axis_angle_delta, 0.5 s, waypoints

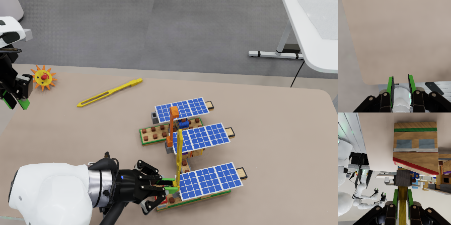R 272 -10 121, 28 -82 -50, 94 33 -2, 19. L 396 383 263, 0 0 -100, 1 -100 0, 31. Camera 7 -29 738, 63 5 -77, 8 -100 0

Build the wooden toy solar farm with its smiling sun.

right position: 0.9 0.2 0.7; rotation: -0.33 0.94 -0.02 9.8; gripper: 0.0
left position: 0.0 0.0 0.0; gripper: 3.1
